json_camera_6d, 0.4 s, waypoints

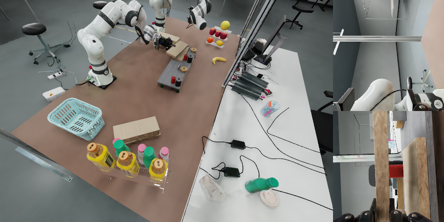R 78 -653 1379, 84 50 -18, -14 54 83, 18. L 229 -1023 1409, -29 -76 58, -5 62 78, 74. Camera 874, 7 -59 -81
{"right": {"position": [0.078, -0.653, 1.379], "rotation": [-0.516, 0.672, -0.532, -0.144, 0.544, 0.827], "gripper": 0.018}, "left": {"position": [0.229, -1.023, 1.409], "rotation": [0.957, -0.192, 0.220, -0.055, 0.622, 0.781], "gripper": 0.074}}

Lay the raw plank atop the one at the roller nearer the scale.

{"right": {"position": [0.084, -0.665, 1.439], "rotation": [-0.500, 0.678, -0.539, -0.136, 0.553, 0.822], "gripper": 0.000}, "left": {"position": [0.229, -1.023, 1.410], "rotation": [0.956, -0.192, 0.220, -0.055, 0.621, 0.782], "gripper": 0.074}}
